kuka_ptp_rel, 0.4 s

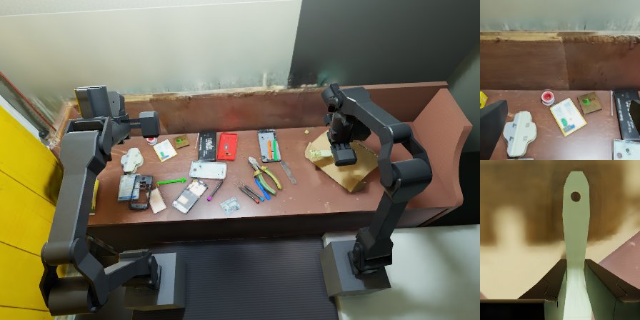R joints 7 108 85 -70 10 98, 340 -300 93, -2 -17 -98, -100 3 2, 10. L joints 0 69 74 -43 -1 1, 352 314 295, 78 1 -62, 0 -100 -2, 86. Camera -138 41 854, 52 -2 -85, -7 -100 -2

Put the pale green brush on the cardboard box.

R: PTP_REL {A1 -8.42, A2 5.01, A3 3.36, A4 1.50, A5 0.15, A6 -0.13}
R: GRIP(0.0)
